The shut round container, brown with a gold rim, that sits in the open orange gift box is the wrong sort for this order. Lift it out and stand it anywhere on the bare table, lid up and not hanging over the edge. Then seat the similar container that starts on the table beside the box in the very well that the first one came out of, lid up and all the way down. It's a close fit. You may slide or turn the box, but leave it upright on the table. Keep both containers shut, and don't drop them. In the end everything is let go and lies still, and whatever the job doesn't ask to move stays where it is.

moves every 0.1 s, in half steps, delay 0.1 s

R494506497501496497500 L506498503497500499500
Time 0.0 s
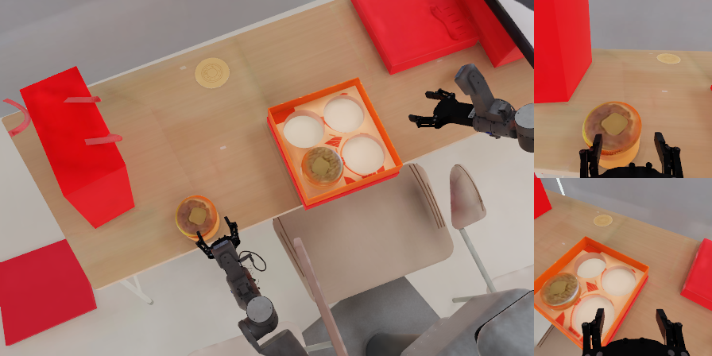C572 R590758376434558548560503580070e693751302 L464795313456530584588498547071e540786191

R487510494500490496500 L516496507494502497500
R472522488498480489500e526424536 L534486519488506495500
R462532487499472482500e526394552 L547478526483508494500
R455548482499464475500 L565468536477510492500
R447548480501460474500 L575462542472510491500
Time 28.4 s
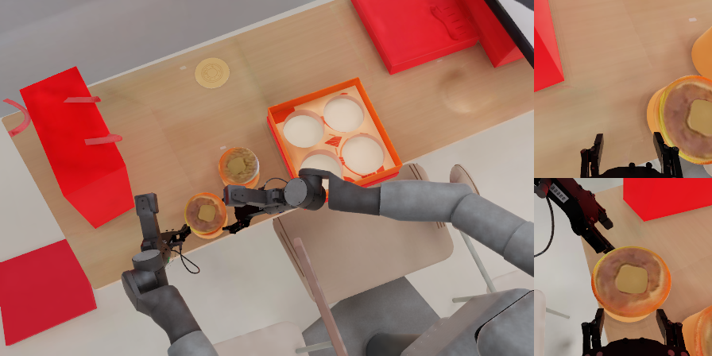C572 R469806322423563497496500600071e599749312 L436807313500585553599491515068e481727214

R487476482499496505500 L533492520503504494500
R487478482499496505500 L533494520503504494500
R487480482 L533496520503506494500
R487480482 L533496520503506494500
R487480482 L533496520503506494500
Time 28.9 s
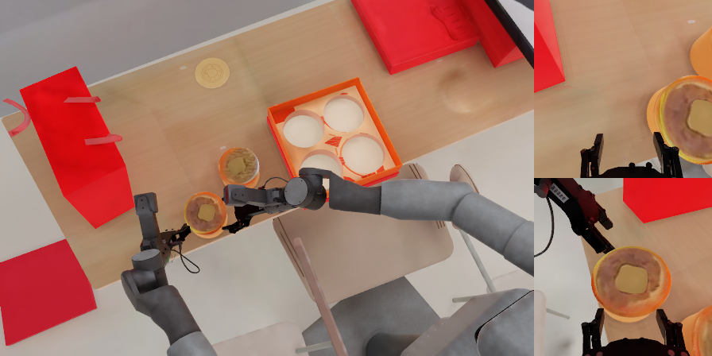C572 R469805322423563497496500600071e599749312 L436806313500585553598491515068e481727213

R487480482 L534496519503506494500
R487480482 L533496518502506496500
R487472482 L533488518502506496500
R488462484 L533478518503506494500
R487440485499496505500 L532458519503506494500
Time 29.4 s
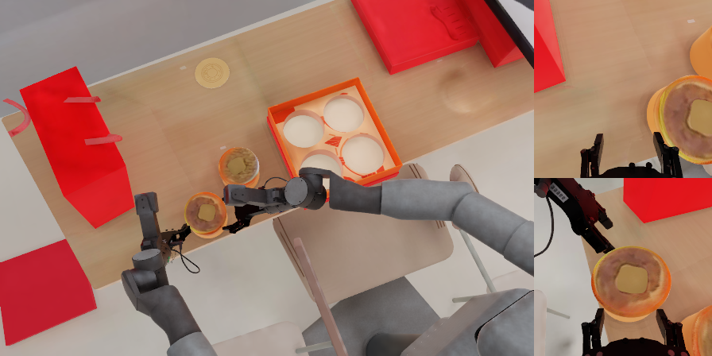C572 R469804322423563497496500600071e599748313 L436805313499585553598491515068e480725213

R488426484499496505500 L532442519503506494500
R487418485499496505500 L530432520504506495500
R488418484499496505500 L530430520504506495500
R492416486499496505500 L535430521504506495500
R498416489500496504500 L541428523504506495500
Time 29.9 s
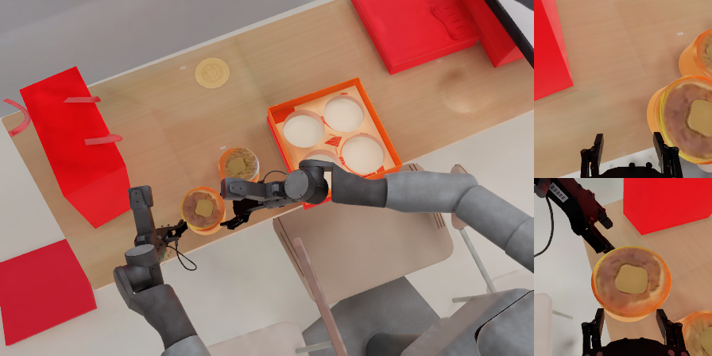C572 R470790322423564496496501600071e602744317 L436791313499585552598491515068e479720210

R515428498500492500500 L557440527504506495500
R530440504499488498500 L574452531504506495500
R552462514499486494500 L598470538504506495500
R565476520500484493500 L612482541502506496500
R573486522501482490500 L622492543502508496500
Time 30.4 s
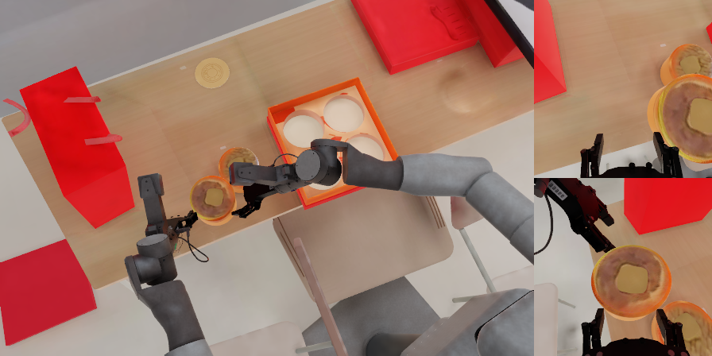C572 R481781328428569492489501599071e609738325 L448782317498585552598492517068e479719208

R573488522501482490500 L622492543502508496500
R573488522501484490500 L622492543502508496500
R575490521503484489500 L624492542503506498500
R575490521503482489500 L623494540503506498500
R575490521502482487500 L623494540502508496500
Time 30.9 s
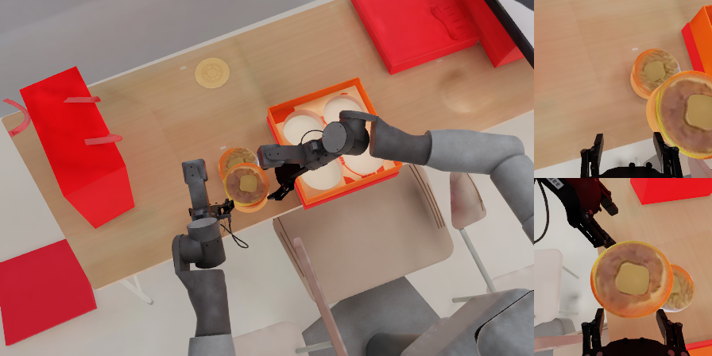C572 R503782338439578486478501598071e622731333 L470782324495586552598495518068e480723211

R573488522503482489500 L623492540502506496500e508496537
R571488523503482489500 L620490539501506497500e510488541
R570488522503482489500 L618490536502506499500
R570488522504482491500 L617492538502506499500
R572490521504482491500 L618494536502506499500
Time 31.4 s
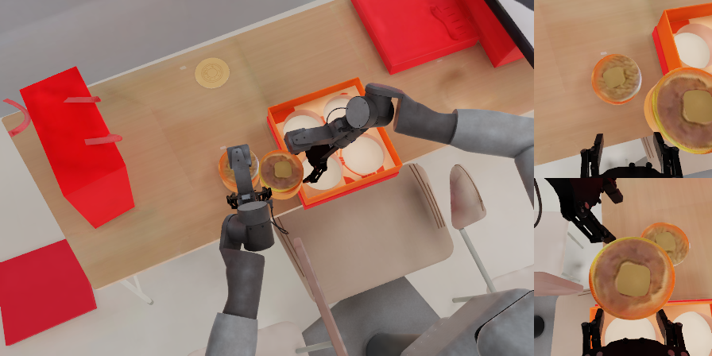C572 R523782348451586483467500594071e633722337 L492782331494586551598497518068e482724220

R573490522503482489500 L618494536
R568490518501482490500 L611494533501504497500
R563490517502484492500 L606494531
R548492511500486493500 L589492527502504499500
R535492505501488495500 L575492521
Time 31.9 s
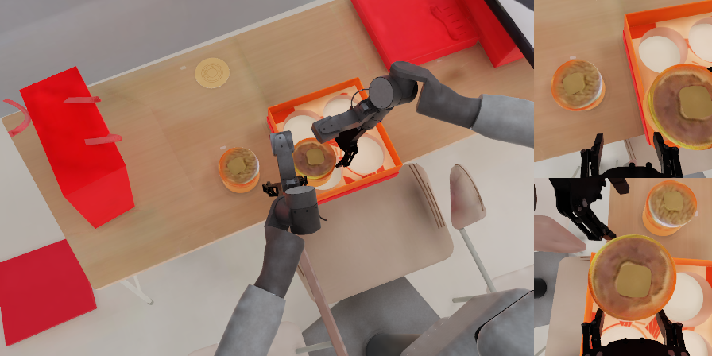C572 R542782357463591481457501590071e641716338 L513782338492586550598499518068e487724231

R520492498501490497500 L558492517
R512492493500492500500 L549492513500504496500
R501492486498494501500 L537494508500504496500
R494490482497494502500 L529494506502504496500
R489490481497494502500 L525494504502504496500
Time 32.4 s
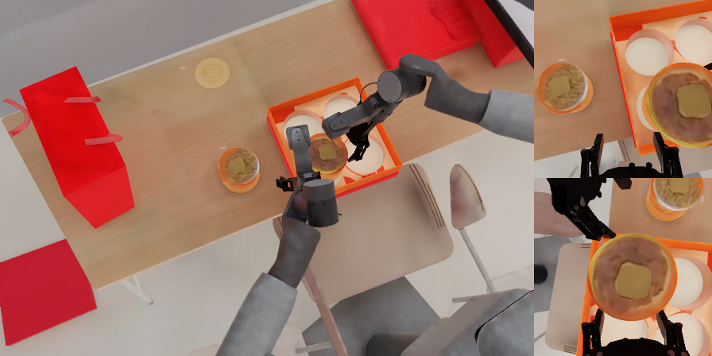C572 R547782360466592482455500589071e644715339 L518782340491586550598500518068e490724236

R489492481497494502500 L525494504502504496500
R488492479498494504500 L523496503501504495500
R488492479498494504500 L523496503501504495500
R488492479497494502500 L523496503501504495500
R488492479497494502500 L523496503501504495500
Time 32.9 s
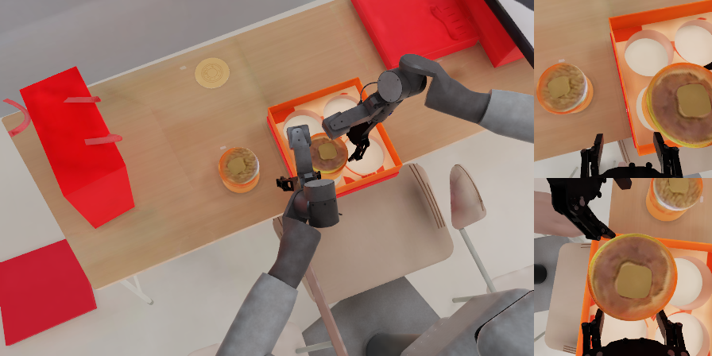C572 R547782360466592482455500589071e644715339 L518782340491586550598499518068e490724236

R488492479497494502500 L523496503
R488492479497494502500 L523496503
R488492479498494504500 L523496503
R487502478500494504500 L522506499500502496500
R488510475502494503500 L523516496497500495500
R489522474504494502500 L524530498494498494500
R490528476504496502500 L525536499494498494500
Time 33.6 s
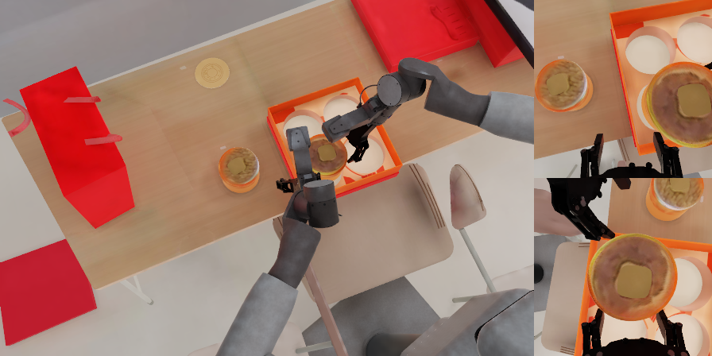C572 R547785359465593486455497589071e644716339 L518785339491587548598499520068e491725236

R490528476 L527534498494498494500
R490522476497494499500 L526526501494498494500
R490510478497494499500 L525512504499502494500
R487500478497494502500 L521500504
R487496478497494502500 L521496504
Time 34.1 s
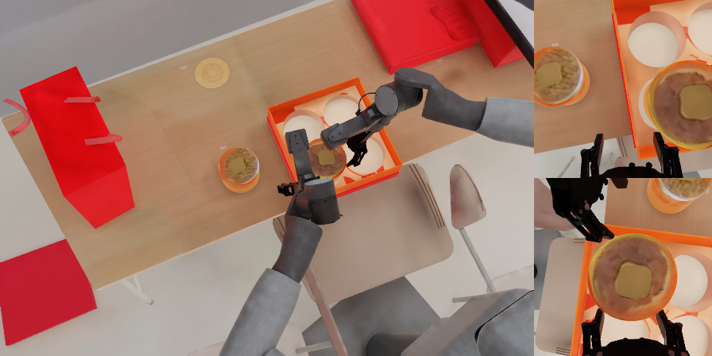C572 R547790359466593488455496589071e644717338 L518791339491589544597499523068e492727238

R486494476497494502500 L523494503
R486494476497494502500 L523494503
R487494478497494502500 L523494503
R487494478497494502500 L523494503
R487494478497494502500 L523494503
R487498473497494502500 L521498500
R486500469497494502500 L520500495500502496500
R485508470497494502500 L521508497497500495500
R487514473497494502500 L522514501497500495500
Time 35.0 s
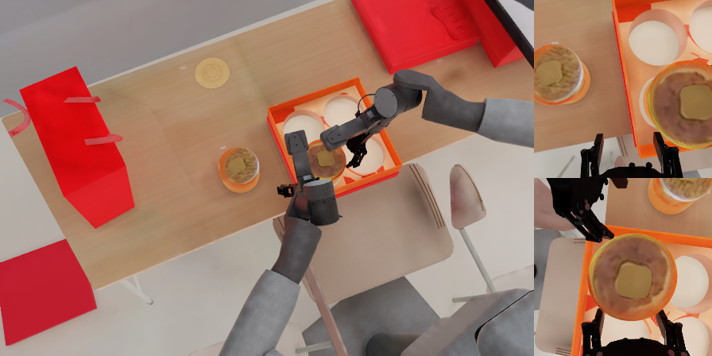C572 R547791358466593488455495589071e644718338 L518792338490590543597499523068e492728238

R488520475497494499500 L523518503497498495500
R488522475497494499500 L524520502496498493500
R486528476497494499500 L524526502496498493500
R486532476497494499500 L525530504494496494500
R488536475497494499500 L525534504496496493500
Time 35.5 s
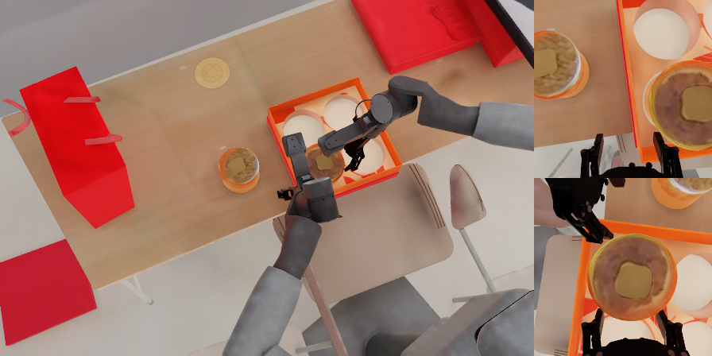C572 R547798358468594489455495589071e643720338 L518799337490592537596499528068e494730240

R488536475497494499500 L526534506496498493500
R488530475496494500500 L525526507499502494500
R488522475495494503500 L525518507501504495500e510522501
R487510473495494503500 L525506507501502495500e507518500
R487502473497494502500 L525500504501502495500
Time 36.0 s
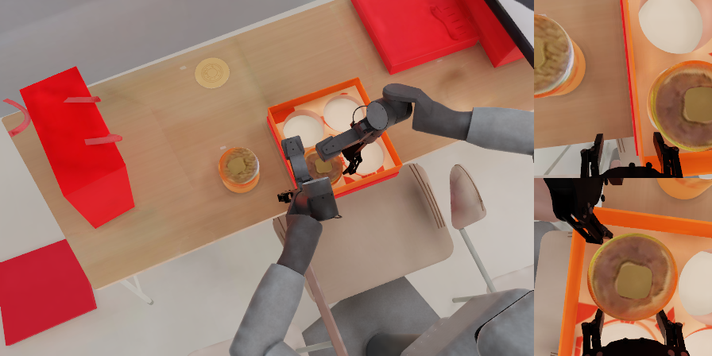C572 R547804359469594490455495589071e641723338 L518806337490593535596499530068e496733241

R488502472496494500500 L524496505501502495500
R488502472496494500500 L524496505501504495500
R488502472495494503500 L524496505501504495500
R488502472495494503500 L524496505501502495500
R488502472496494500500 L524496505501502495500
R488502472496494500500 L524496505501502495500
R488502472496494500500 L524496505501502495500
R488502472495494503500 L524496505501504495500
R488502472495494503500 L524496505501504495500
R492504479497494502500 L514496501501502497500
R496504486497496499500 L504498495499500498500
R507506500494498497500 L496498498500500500500
R516506516490500494500 L488498503499500503500
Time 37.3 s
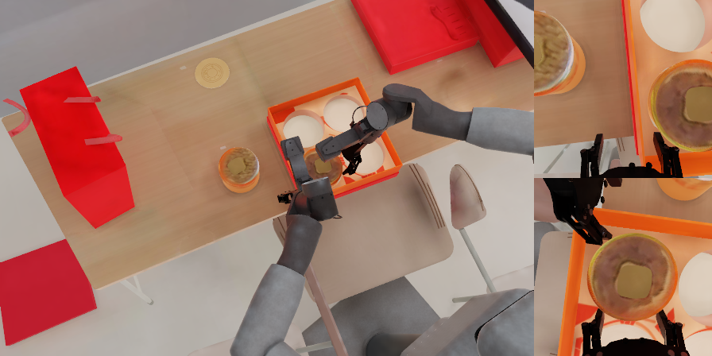C572 R547804359469594488454496589071e641723338 L518806337490593535596499530069e496734241

R513492515494500497500 L488486503501502502500
R504474511 L492476502503502501500
R500452504499500503500 L497454502508506502500
R503438505 L499438503511508503500
R512430514499502505500 L490430494511510503500
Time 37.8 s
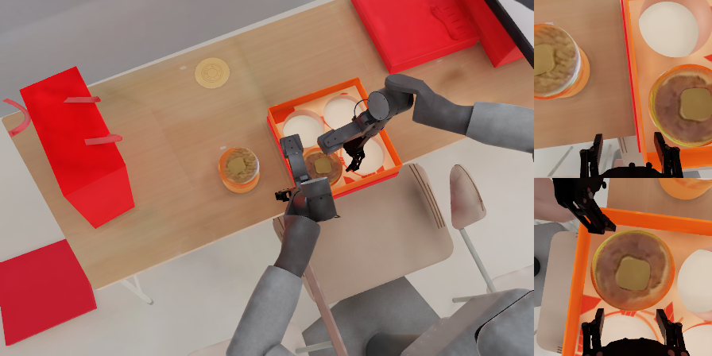C572 R549798360470594484454501589070e642720338 L517798337489591539597500526070e493731238

R522428517498500508500 L483430487511510503500
R536438526499502505500 L474440478513508502500
R541446527499502505500 L472448472513510502500
R533462520 L476466475508506502500
R522476515 L486476483505504501500
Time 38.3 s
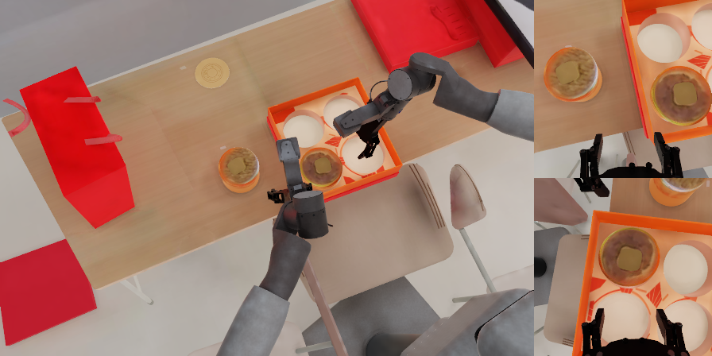C572 R556784364466592482455500589070e649715338 L511785332491587548598500519070e487727229

R508488507e509482499 L496488493
R503494505e504484500 L496494498
R504498507
R502498503
hold
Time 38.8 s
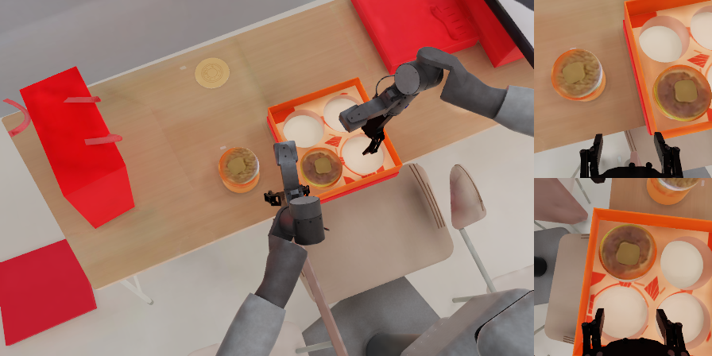C572 R557783364466592482455500589070e650713338 L511784332491587549598500518070e485726227

hold
hold
hold
hold
hold
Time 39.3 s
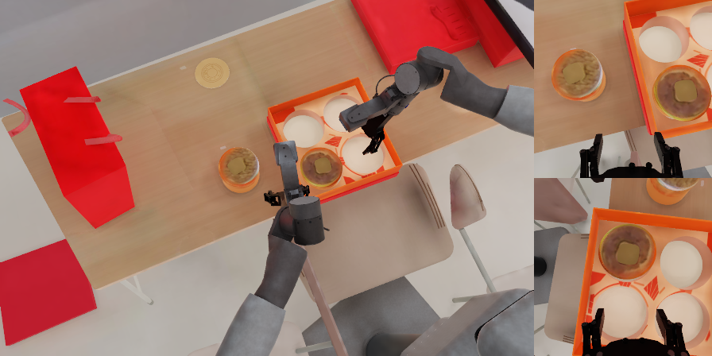C572 R557783365466592483455500589070e650713338 L510783332491587549598500518070e485726227

hold
hold
hold
hold
hold
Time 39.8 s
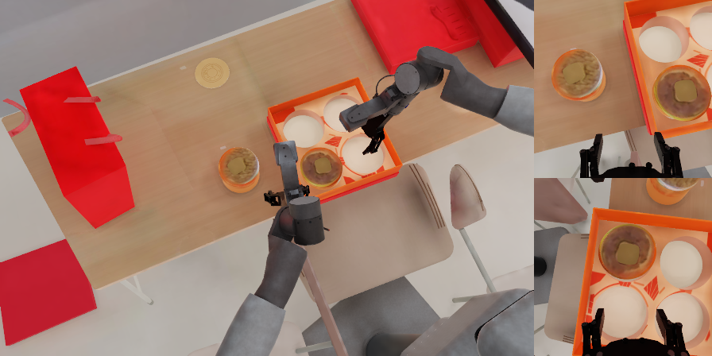C572 R557783365466592483455500589070e650713338 L510783332491587549598500518070e485726227

done
